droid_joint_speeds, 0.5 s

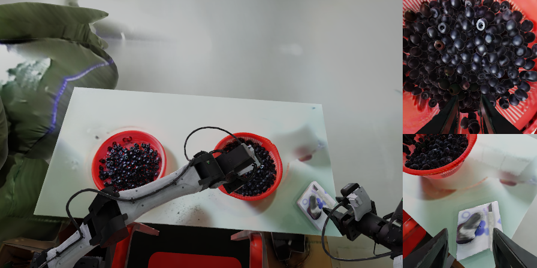R joints -29 55 41 -56 -40 -60, 218 -386 156, 54 44 -72, 63 -78 0, 51. L joints -59 142 132 -52 -1 -2, 310 -116 96, 26 -39 -88, -83 -55 -1, 26. Camera 58 -12 909, 43 2 -90, 7 -100 1

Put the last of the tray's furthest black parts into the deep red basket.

[0.00, 0.00, 0.00, 0.00, 0.00, 0.00, 0.48, 0.00, -0.25, 0.11, -0.35, 0.00, 0.00, 0.73]
